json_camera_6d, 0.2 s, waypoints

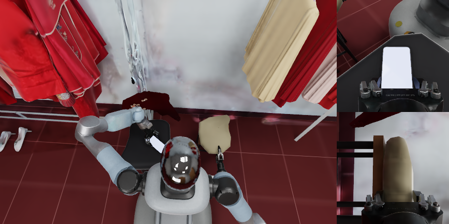R 373 269 1474, -2 -86 51, 0 -51 -86, 60. L -91 228 1428, 37 72 58, -66 65 -38, 70. Camera 1817, 0 -50 -86
{"right": {"position": [0.373, 0.269, 1.474], "rotation": [-1.000, 0.022, -0.010, -0.003, -0.505, -0.863], "gripper": 0.060}, "left": {"position": [-0.091, 0.228, 1.428], "rotation": [0.651, 0.243, -0.719, -0.660, 0.648, -0.379], "gripper": 0.070}}

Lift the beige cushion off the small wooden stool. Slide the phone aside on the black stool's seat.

{"right": {"position": [0.373, 0.261, 1.463], "rotation": [-1.000, 0.011, -0.008, 0.001, -0.508, -0.861], "gripper": 0.019}, "left": {"position": [-0.089, 0.227, 1.419], "rotation": [0.652, 0.244, -0.718, -0.657, 0.654, -0.374], "gripper": 0.029}}
